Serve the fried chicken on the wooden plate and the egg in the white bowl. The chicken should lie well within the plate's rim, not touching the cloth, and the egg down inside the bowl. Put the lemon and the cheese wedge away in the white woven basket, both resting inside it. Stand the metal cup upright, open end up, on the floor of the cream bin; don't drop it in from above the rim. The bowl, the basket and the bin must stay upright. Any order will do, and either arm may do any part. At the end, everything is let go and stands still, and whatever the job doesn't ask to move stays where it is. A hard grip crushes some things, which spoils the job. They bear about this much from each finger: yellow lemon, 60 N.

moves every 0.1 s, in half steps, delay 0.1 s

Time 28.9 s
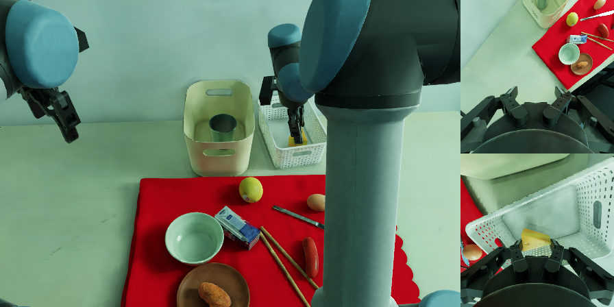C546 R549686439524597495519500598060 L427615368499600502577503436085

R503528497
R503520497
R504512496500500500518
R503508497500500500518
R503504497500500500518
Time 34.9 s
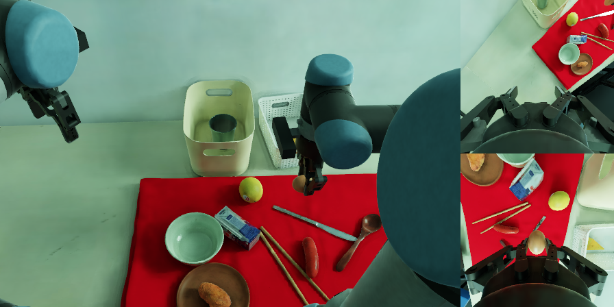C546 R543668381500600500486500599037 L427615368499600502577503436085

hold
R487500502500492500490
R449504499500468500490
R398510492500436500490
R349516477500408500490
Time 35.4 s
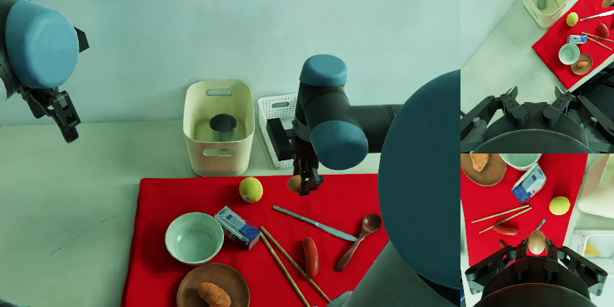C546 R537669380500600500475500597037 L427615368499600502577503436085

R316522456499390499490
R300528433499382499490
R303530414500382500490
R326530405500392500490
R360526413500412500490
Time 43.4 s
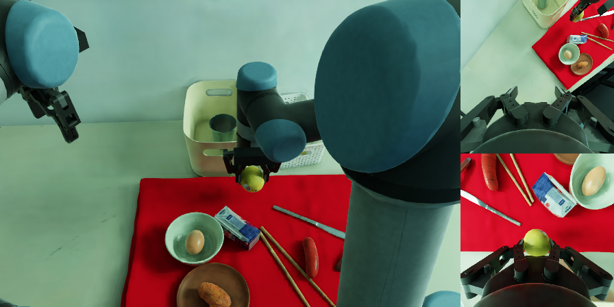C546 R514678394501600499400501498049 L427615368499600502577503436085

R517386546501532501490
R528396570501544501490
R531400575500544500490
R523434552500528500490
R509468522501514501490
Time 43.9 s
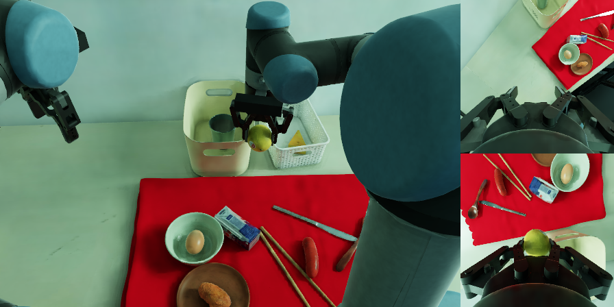C546 R518655405500600499402500522049 L427615368499600502577503436085

hold
R501496501
R501496501
R501496501
R501496501
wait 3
R500500506500502500490
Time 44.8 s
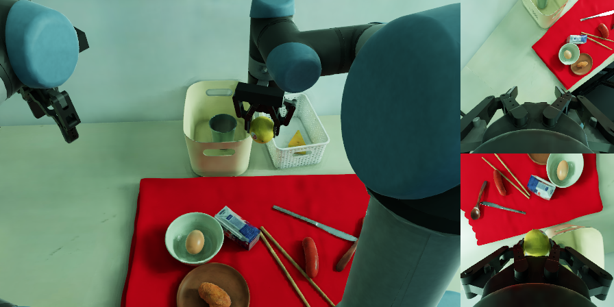C546 R519653407499600500403500526049 L427615368499600502577503436085

R503502517500512500490
R510506536500526500490
R516512556499540499490
R521518574499550499490
R525522584499558499490
R533528591500566500490
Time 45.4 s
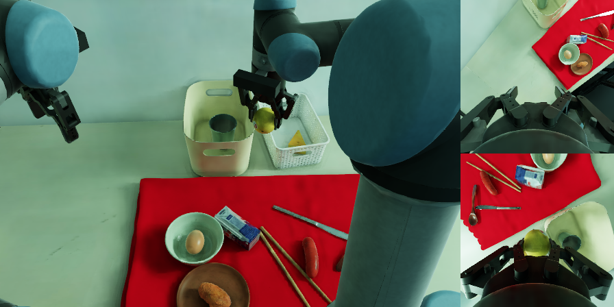C546 R522654417500600500413500550049 L427615368499600502577503436085

R537532595500570500490
R538536596500570500490
R540536592500568500490
R541538585500564500490
R539538575499558499490
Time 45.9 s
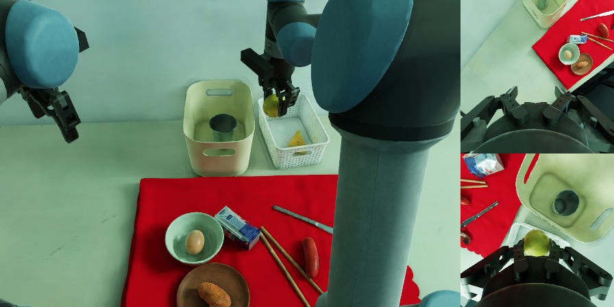C546 R530660438500600500451499587049 L427615368499600502577503436085

R535534563499548499490
R527528547499538499490
R518520531500524500490
R508514515500510500490
R503508506
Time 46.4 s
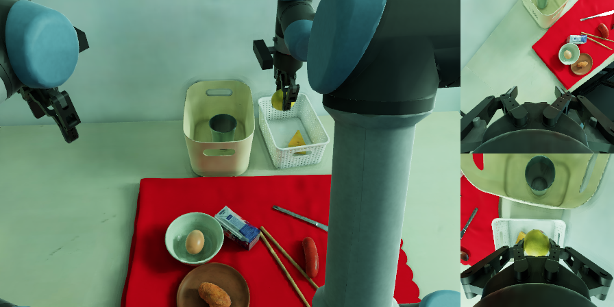C546 R536665449500600500480500598049 L427615368499600502577503436085

R501508501
R500508500
R500508500
R500508500
R500506500
hold
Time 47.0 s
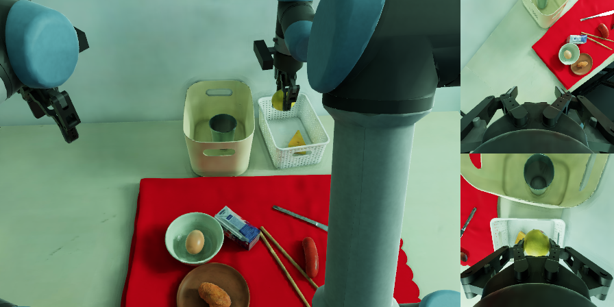C546 R536666450500600500480500598049 L427615368499600502577503436085

hold
hold
R500512500
R500522500
R501530499
R501532499
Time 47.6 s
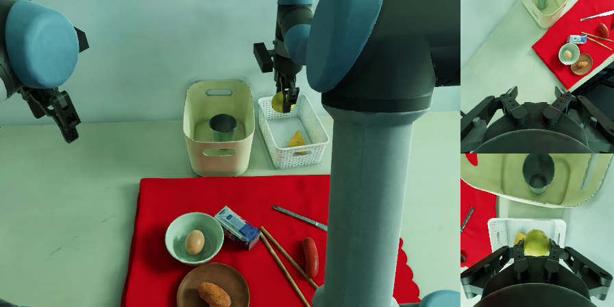C546 R536668450500600500480500598049 L427615368499600502577503436085

R500532497
R500532497
R500532497
R500534497
R500534497
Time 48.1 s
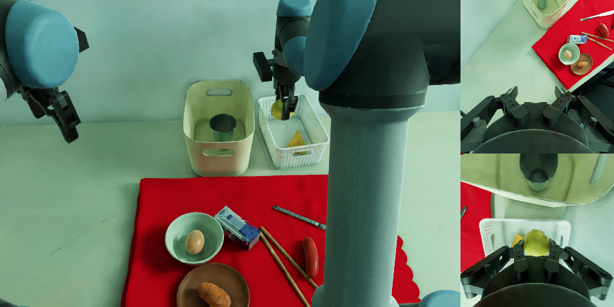C546 R536675450500600501480500598049 L427615368499600502577503436085

R500534497
R500532497
R500532497
R500532497
R500534497
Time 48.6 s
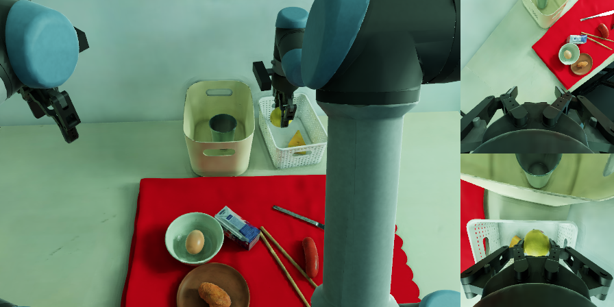C546 R536682450500600501480500598049 L427615368499600502577503436085

R500534497
R501534496
R501532496
R500532494
R500526497
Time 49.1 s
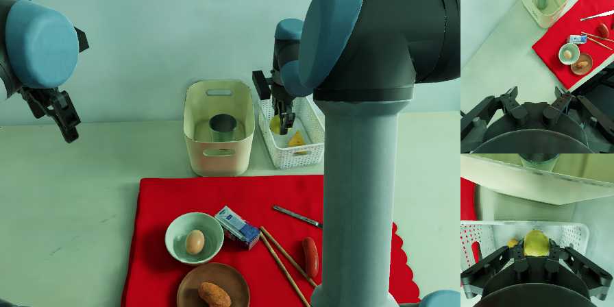C546 R536688450500600501480500598049 L427615368499600502577503436085

R500520497
R500510497499500501521
R500506497499500501521
R500502497499500501521
R500502497499500499516
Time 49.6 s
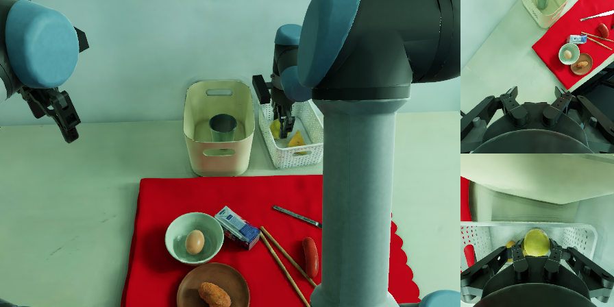C546 R536691450500600500480500598061 L427615368499600502577503436085

R500488497
R500476497
R499446499
R499426501
R500396503501500501515
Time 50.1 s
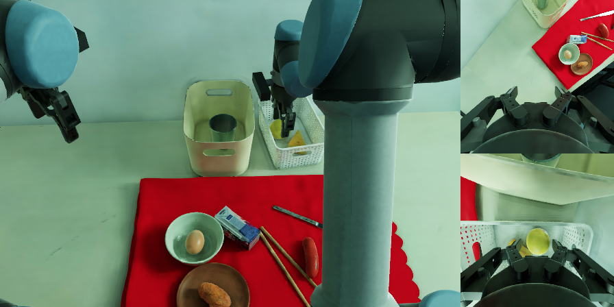C546 R536687449500600499480501598071 L427615368499600502577503436085

R499384501501500501515
R499372501501500501514
R499372501
R499414501
R499458501
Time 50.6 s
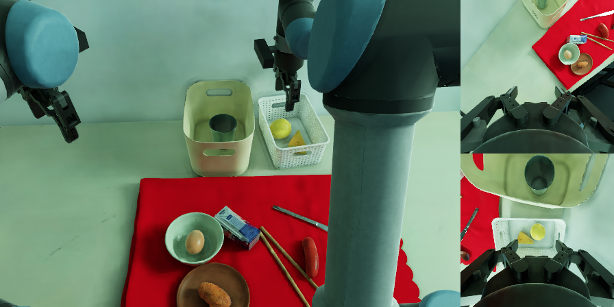C546 R536663449500600499480501598085 L427615368499600502577503436085

R499492501
R499492501
R500494500
R500494500
hold
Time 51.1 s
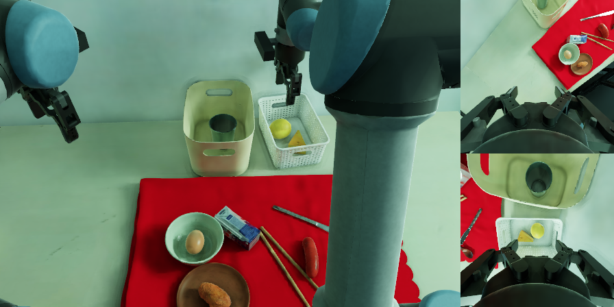C546 R536660450500600500480500598085 L427615368499600502577503436085

hold
hold
hold
hold
hold
